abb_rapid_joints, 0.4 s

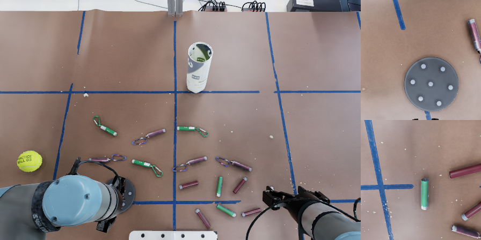R joints -2 -103 133 -78 64 -87, 231 -319 102, 43 -2 -90, 2 100 -1, 87. L joints -10 -111 -122 -83 -96 -158, 200 147 101, 0 0 -100, 96 -28 0, 22. Camera 186 -20 795, 35 -1 -94, -2 -100 1
T_ROB_R: MoveAbsJ [-1.8,-102.5,132.9,-77.5,63.7,-86.8], vmax, fine, tool0;
T_ROB_R: g_MoveTo 87.0;
T_ROB_L: MoveAbsJ [-10.2,-111.3,-122.1,-82.6,-96.5,-157.7], vmax, fine, tool0;
T_ROB_L: g_MoveTo 22.2;

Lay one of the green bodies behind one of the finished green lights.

T_ROB_R: MoveAbsJ [-2.7,-102.4,130.0,-74.6,63.0,-86.0], vmax, fine, tool0;
T_ROB_R: g_MoveTo 28.5;
T_ROB_L: MoveAbsJ [-9.7,-111.1,-119.5,-85.5,-96.1,-158.1], vmax, fine, tool0;
T_ROB_L: g_MoveTo 22.7;
